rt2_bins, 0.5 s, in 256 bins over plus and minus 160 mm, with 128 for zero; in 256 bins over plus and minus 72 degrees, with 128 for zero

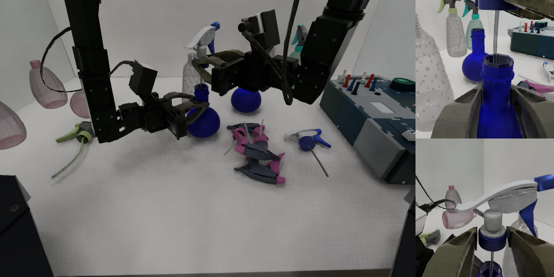R 322 5 177, 64 77 2, 77 -64 -1, 32. L 323 12 80, 56 -83 -5, -83 -56 0, 28. Camera -116 -8 310, 80 1 -60, 1 -100 -1

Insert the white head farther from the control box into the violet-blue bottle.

0 127 128 121 128 128 128 255 128 128 128 128 128 128 255
